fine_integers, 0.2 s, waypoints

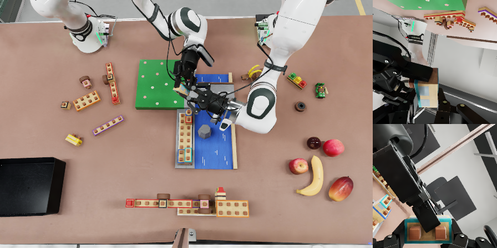R 428 3 245, 97 -22 -1, -11 -52 85, 64. L 436 13 254, -43 -90 -2, 89 -42 -16, 32. Camera 855 34 1047, -33 -1 -94, 0 100 -2
42782,318,24520,16562,6867,14438,6405,43589,1264,25379,14991,11227,-16304,3195

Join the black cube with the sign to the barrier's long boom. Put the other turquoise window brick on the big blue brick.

42767,305,24521,16562,6867,14438,2425,43590,1264,25379,14982,11239,-16325,4820
